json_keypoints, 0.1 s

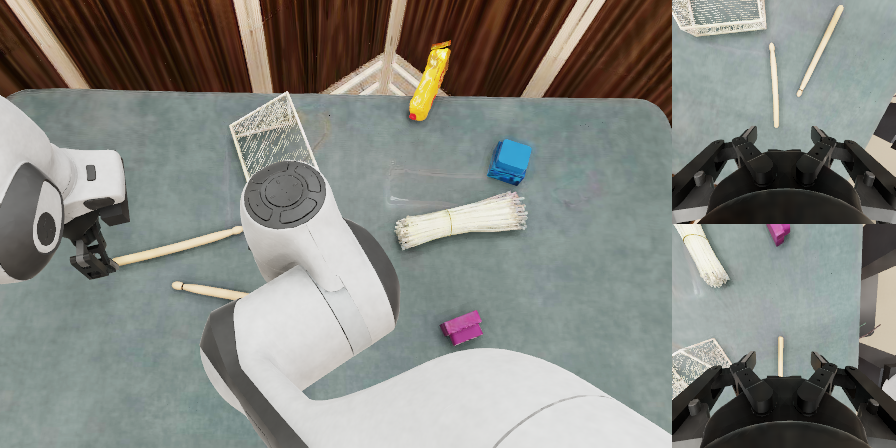R 398 30 160, 1 0 -100, -99 10 -1, 85. L 456 327 163, 1 -1 -100, -95 -31 -1, 85. Camera 221 -18 852, 38 1 -92, 6 -100 2
{"right": {"points": [397.0, 29.9, 280.5, 450.0, 24.8, 160.8, 345.6, 35.7, 160.2]}, "left": {"points": [454.6, 327.4, 282.7, 406.4, 310.4, 162.1, 506.2, 343.0, 163.3]}}

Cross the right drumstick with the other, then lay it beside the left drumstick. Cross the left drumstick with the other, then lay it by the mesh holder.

{"right": {"points": [406.4, 53.4, 241.0, 458.4, 47.9, 121.0, 354.2, 59.5, 121.1]}, "left": {"points": [469.3, 337.1, 243.4, 420.1, 319.8, 123.3, 519.0, 354.8, 123.5]}}
